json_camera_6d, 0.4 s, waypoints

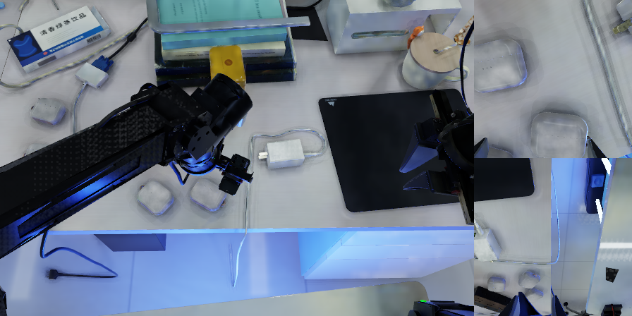R 230 25 534, -35 42 84, 2 90 -44, 23. L -53 16 672, 4 22 98, 91 40 -13, 71. Camera 688, 3 -44 -90
{"right": {"position": [0.230, 0.025, 0.534], "rotation": [0.937, 0.138, 0.320, 0.020, 0.896, -0.444], "gripper": 0.023}, "left": {"position": [-0.053, 0.016, 0.672], "rotation": [0.422, -0.888, 0.181, 0.906, 0.405, -0.125], "gripper": 0.071}}

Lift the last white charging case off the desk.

{"right": {"position": [0.230, 0.025, 0.534], "rotation": [0.937, 0.140, 0.320, 0.018, 0.896, -0.444], "gripper": 0.022}, "left": {"position": [-0.058, 0.054, 0.665], "rotation": [0.484, -0.776, 0.406, 0.875, 0.447, -0.189], "gripper": 0.073}}
